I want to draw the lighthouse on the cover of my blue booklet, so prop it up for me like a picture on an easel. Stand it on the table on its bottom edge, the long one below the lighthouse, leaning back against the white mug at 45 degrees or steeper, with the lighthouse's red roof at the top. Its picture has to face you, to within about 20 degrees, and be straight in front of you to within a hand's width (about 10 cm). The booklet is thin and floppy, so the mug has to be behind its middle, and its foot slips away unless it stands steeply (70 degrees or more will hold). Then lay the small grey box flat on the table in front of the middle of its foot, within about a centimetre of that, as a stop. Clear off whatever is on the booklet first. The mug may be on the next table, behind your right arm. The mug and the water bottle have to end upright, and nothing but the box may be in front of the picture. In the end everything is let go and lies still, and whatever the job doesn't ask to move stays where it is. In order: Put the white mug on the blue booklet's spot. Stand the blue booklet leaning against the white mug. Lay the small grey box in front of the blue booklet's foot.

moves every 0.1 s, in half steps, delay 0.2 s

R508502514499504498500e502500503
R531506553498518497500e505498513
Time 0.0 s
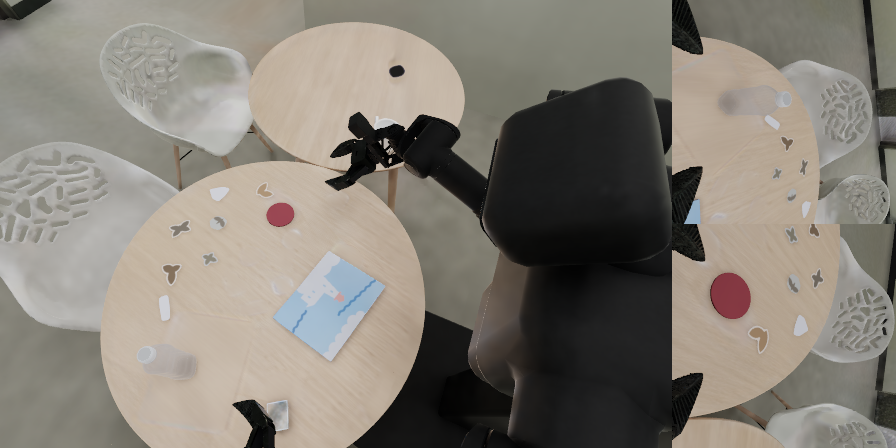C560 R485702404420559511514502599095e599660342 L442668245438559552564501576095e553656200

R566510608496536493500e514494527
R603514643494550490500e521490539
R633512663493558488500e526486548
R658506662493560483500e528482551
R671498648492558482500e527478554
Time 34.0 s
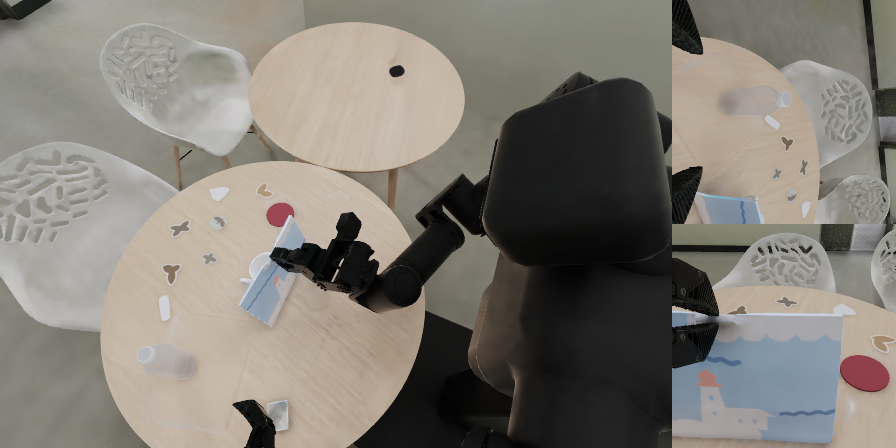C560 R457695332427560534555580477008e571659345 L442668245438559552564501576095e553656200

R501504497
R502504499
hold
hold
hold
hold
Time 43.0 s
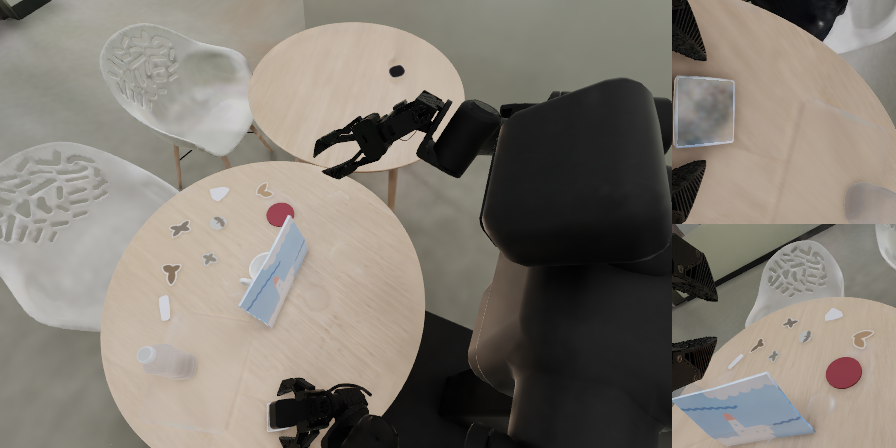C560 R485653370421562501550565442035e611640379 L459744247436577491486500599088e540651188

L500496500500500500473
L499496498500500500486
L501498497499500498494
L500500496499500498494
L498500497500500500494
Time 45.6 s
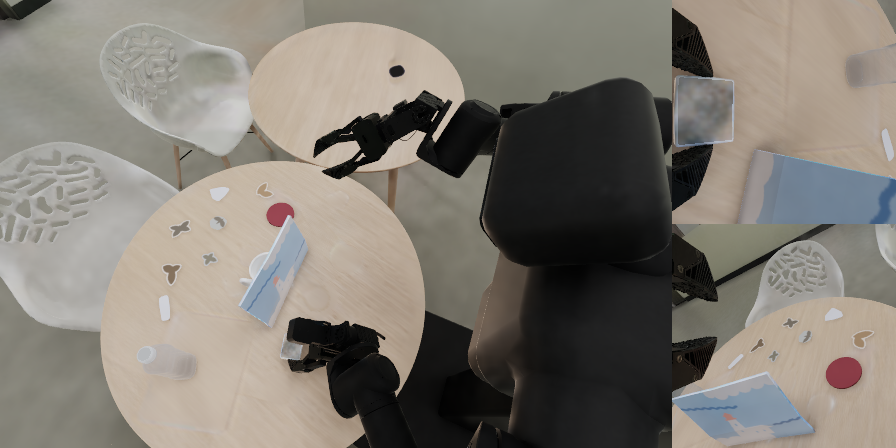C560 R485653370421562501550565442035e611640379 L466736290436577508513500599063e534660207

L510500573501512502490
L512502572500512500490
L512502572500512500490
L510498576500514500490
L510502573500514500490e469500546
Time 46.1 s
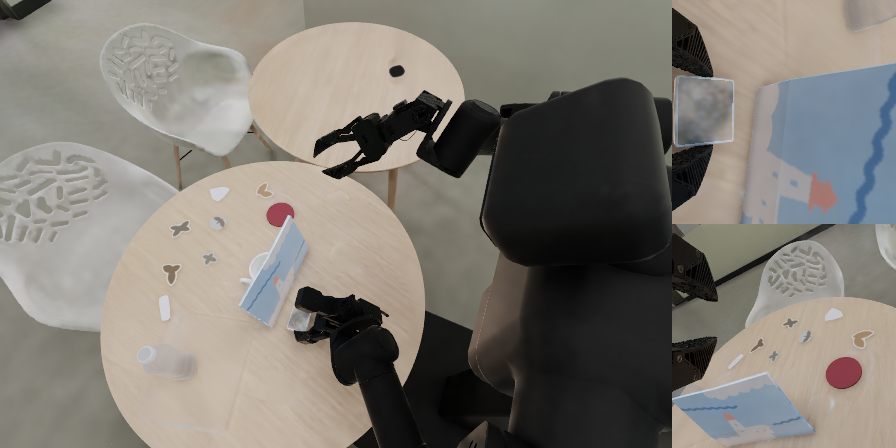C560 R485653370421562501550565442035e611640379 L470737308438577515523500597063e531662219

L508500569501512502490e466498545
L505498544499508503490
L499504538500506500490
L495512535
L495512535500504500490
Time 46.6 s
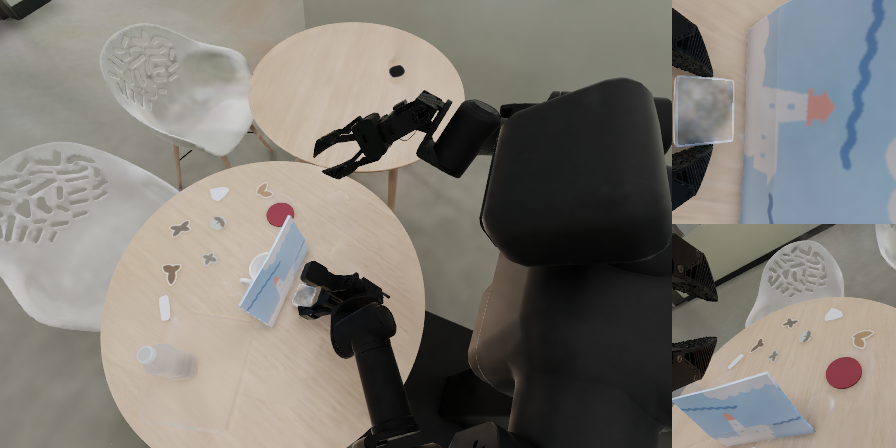C560 R485653370421562501550565442035e611640379 L472738322439577521532500595063e526662228

L495508526e474494522
L490510515e469492514
L483510507
L488512503498502501490
L493510504
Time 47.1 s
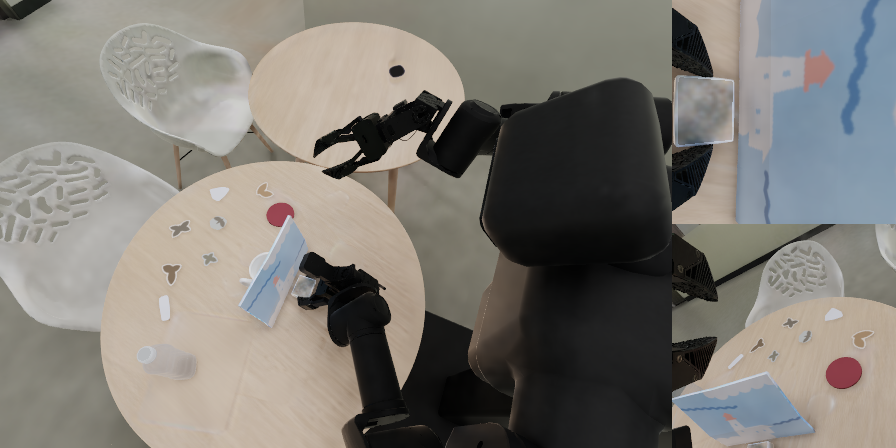C560 R485653370421562501550565442035e611640379 L470741328440577522534500594063e523661234

L494508506
L493508504
L491508505e479494508
L491506505e476492507
L491502501
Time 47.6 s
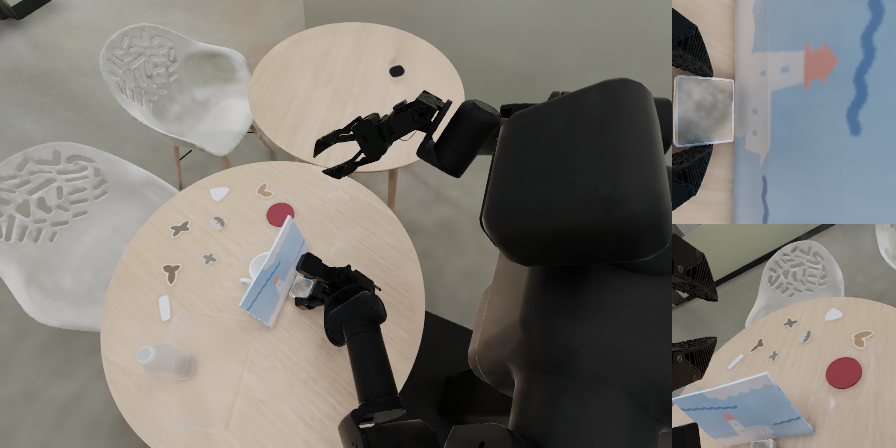C560 R485653370421562501550565442035e611640379 L469743329441577522534499594063e521660236

L496500498
L498502497
L498502497
hold
hold
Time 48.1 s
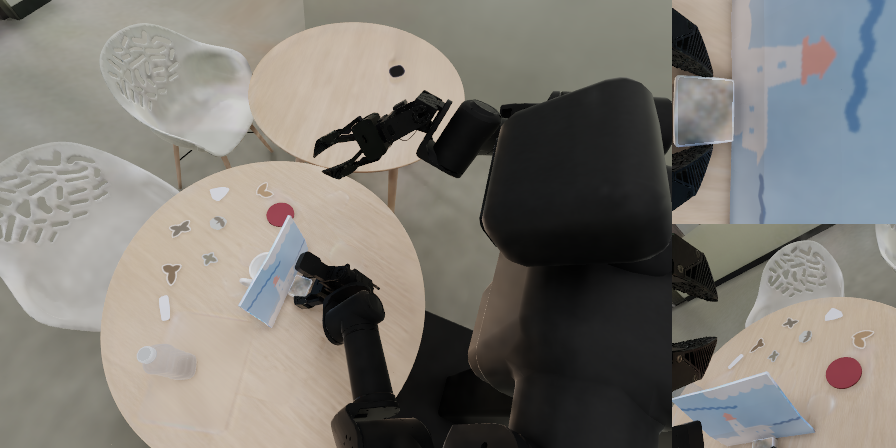C560 R485653370421562501550565442035e611640379 L468744330440577522535500594063e519660237

hold
L500500500500500500522
L500500500500500500522
L521468488500502500519
L541436478500502500509
L538418459503508501500
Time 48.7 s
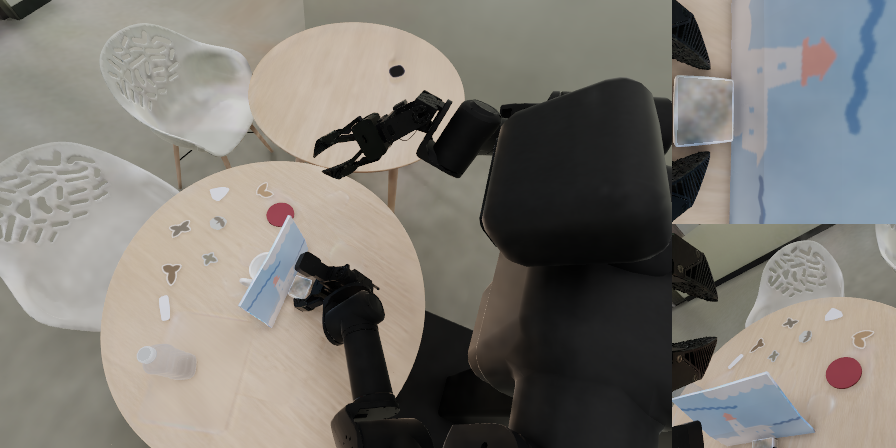C560 R485653370421562501550565442035e611640379 L468741328440577522534501594082e517659232

L524414442504514502500e469484395
L493418421502518503500e454468383
L477422418502522503500
L462422416503520505500
L464422415504520507500
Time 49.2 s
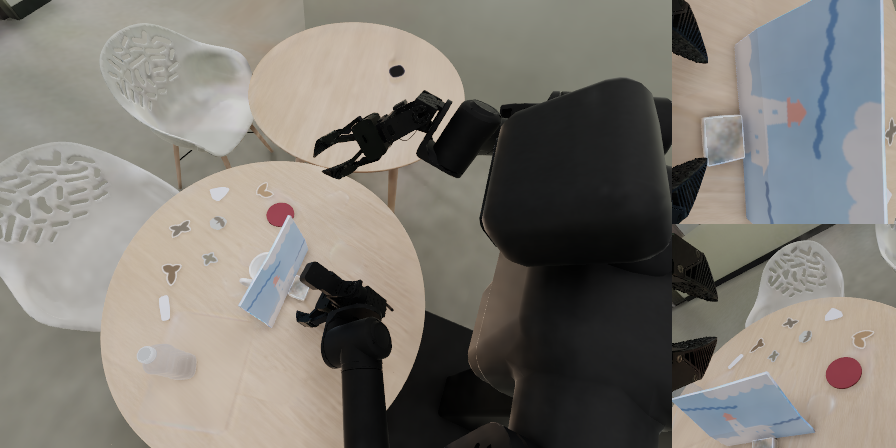C560 R485653370421562501550565442035e611640379 L472722312442576530546500589084e511653209

L465422416504520507500
L467422413503520505500
L467424413502520503500
L466424411500520504500
L466428415501518506500
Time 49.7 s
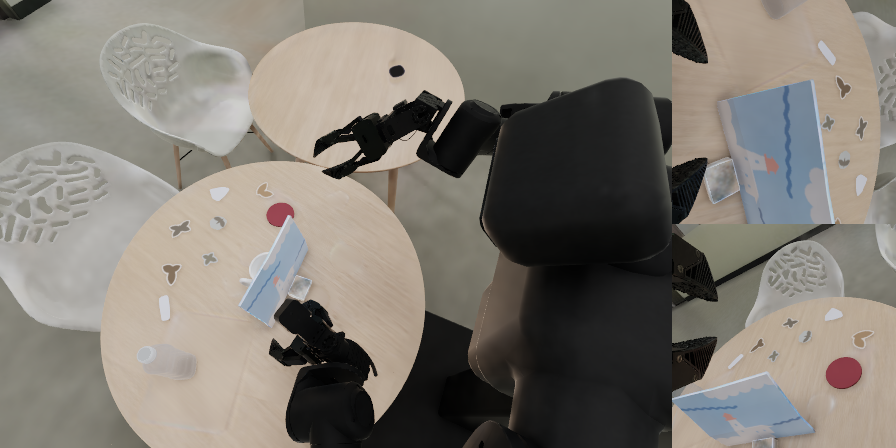C560 R485653370421562501550565442035e611640379 L463703291446573543561498579084e503632182

L468432419501516506500
L485464451499510503500
L496490481
L508502502
L505500501
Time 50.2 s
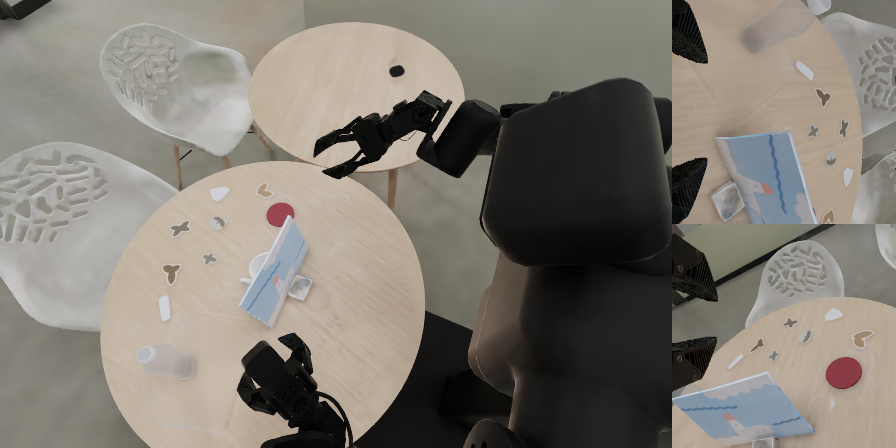C560 R485653370421562501550565442035e611640379 L457691276449570549569500572084e501608167

L504500500
hold
hold
hold
hold
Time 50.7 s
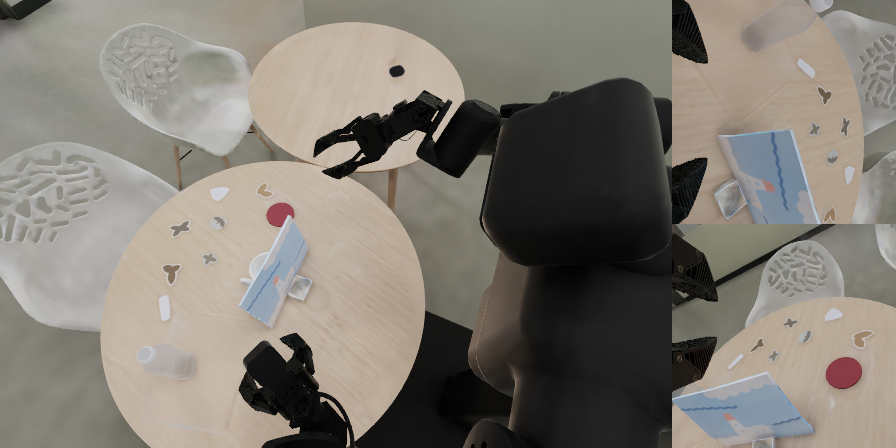C560 R485653370421562501550565442035e611640379 L458691276449571549570500572084e501608167

hold
hold
hold
hold
hold
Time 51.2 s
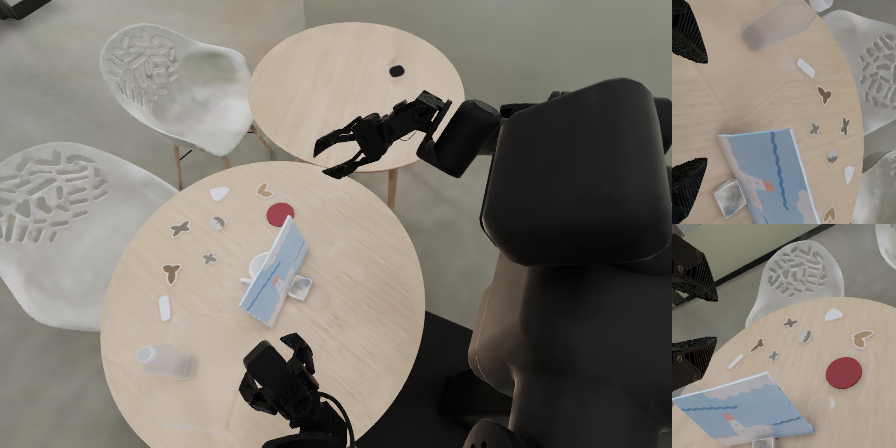C560 R485653370421562501550565442035e611640379 L458691276449571549570500572084e501608167

hold
hold
hold
hold
hold
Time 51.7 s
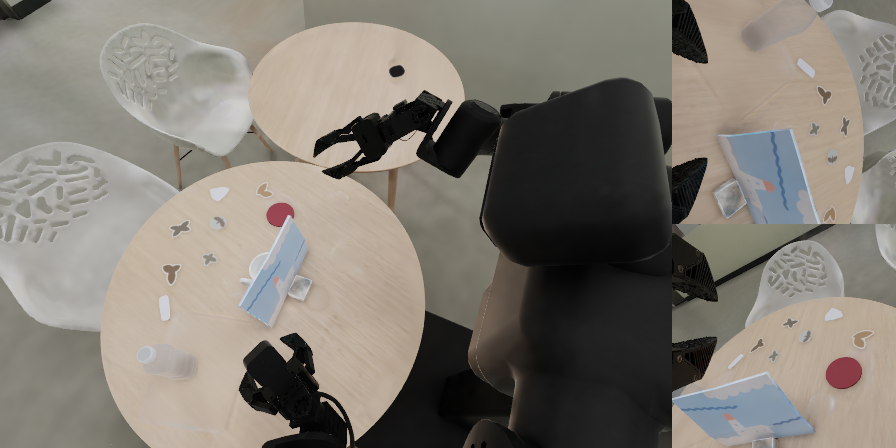C560 R485653370421562501550565442035e611640379 L458691276449571549570500572084e501608167

done
